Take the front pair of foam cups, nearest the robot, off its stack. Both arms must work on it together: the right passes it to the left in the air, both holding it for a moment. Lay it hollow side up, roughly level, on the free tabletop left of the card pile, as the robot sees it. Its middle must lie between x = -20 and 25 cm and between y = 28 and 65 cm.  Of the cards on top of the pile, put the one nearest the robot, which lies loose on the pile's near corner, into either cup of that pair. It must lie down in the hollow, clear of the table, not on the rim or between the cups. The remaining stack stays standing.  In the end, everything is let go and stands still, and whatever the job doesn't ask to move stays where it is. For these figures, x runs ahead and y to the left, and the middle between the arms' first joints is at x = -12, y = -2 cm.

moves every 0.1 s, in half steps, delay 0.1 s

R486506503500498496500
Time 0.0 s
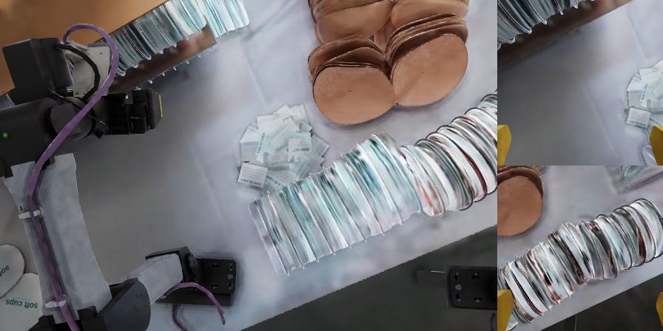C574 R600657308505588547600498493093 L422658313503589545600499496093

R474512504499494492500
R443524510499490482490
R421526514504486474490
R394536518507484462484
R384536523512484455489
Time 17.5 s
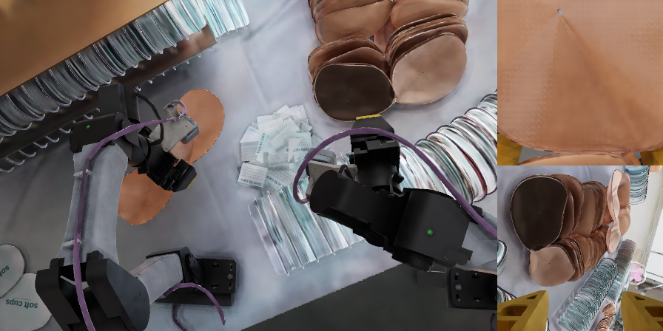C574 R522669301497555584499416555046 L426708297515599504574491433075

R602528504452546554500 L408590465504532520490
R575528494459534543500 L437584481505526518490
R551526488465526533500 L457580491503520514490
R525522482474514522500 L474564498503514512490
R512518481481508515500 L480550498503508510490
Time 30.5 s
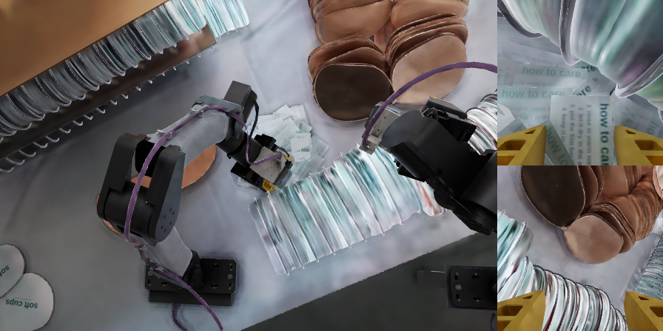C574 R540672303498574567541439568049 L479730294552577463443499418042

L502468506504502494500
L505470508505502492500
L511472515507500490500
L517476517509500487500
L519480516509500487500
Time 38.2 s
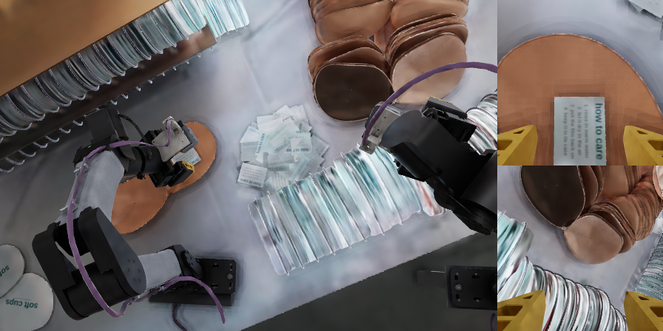C574 R540672303498574567541439568049 L426721308541587528553502415057

L481398466
L493422461494506496500
L505454462492506493500
L508470469494506496500
L508476479498506496500
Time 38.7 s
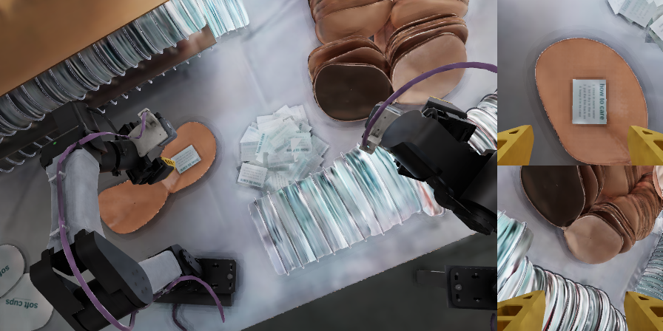C574 R540672303498574567541439568049 L421708306541587528554502416061

L505476484
L503474488
L503474490
L502478494
L504486494
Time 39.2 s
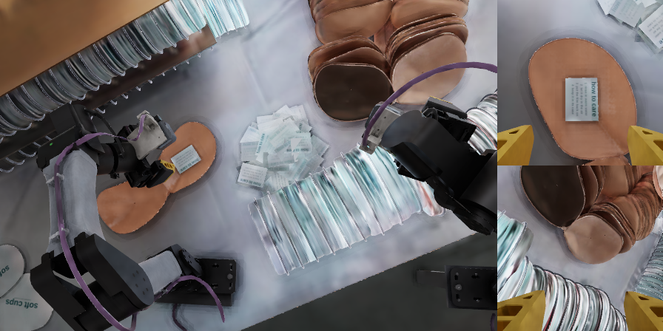C574 R540672303498574567541439568049 L421706304542587527553501415061

L502496496
hold
hold
hold
hold
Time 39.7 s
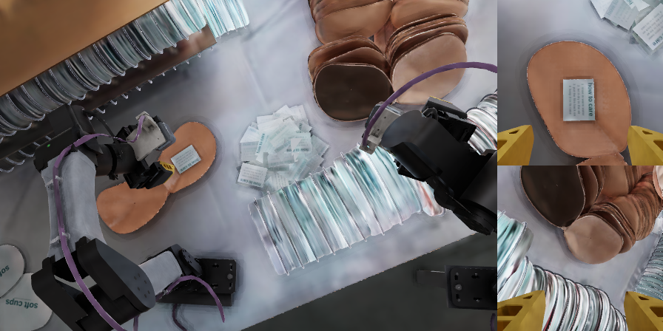C574 R540672303498574567541439568049 L422705304543586527552501414061

hold
hold
hold
hold
hold
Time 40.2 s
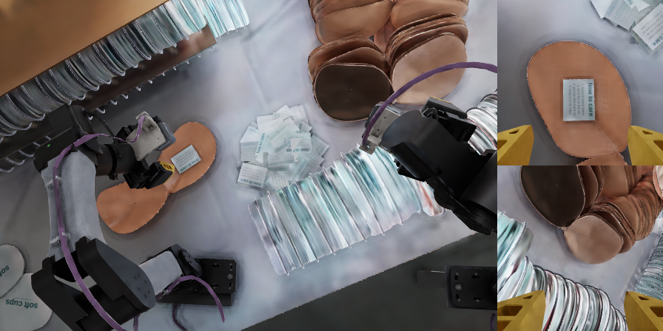C574 R540672303498574567541439568049 L422705304543586527552501414061

hold
hold
hold
hold
hold
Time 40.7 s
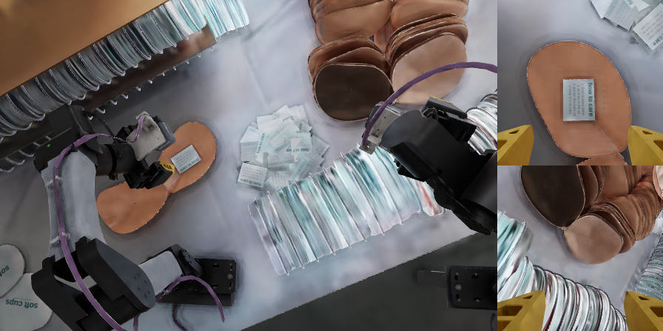C574 R540672303498574567541439568049 L422705304543586527552501414061

done
